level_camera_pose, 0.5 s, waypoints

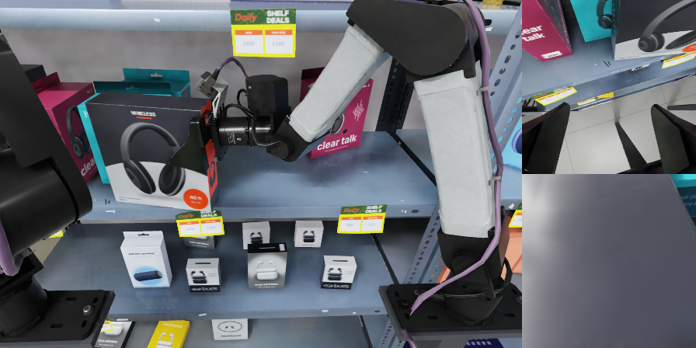R -153 297 545, -98 9 15, 15 1 99, 87. L -359 224 414, 23 51 83, 96 0 -27, 86. Camera 424, 1 55 84, 100 -1 0
R462574386402509515515501599087 L410556354523551583596500473086

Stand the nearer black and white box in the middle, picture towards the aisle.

R462574386402510517517501599045 L410556354524551583596500473087
